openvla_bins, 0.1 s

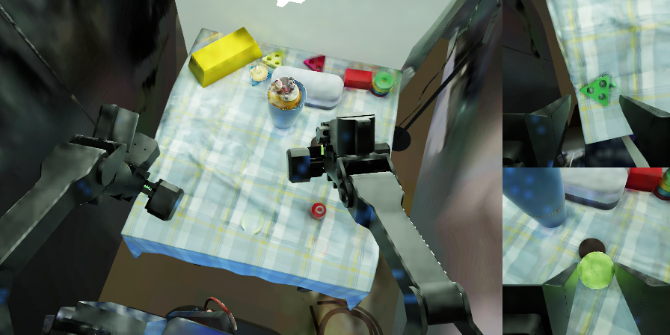R 156 -29 762, -5 -27 96, 100 -8 3, 39. L -206 40 734, 9 17 98, 89 43 -16, 61. Camera 753, 0 -34 -94

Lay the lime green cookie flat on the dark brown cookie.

127 122 134 127 128 127 83 129 130 135 128 128 128 185
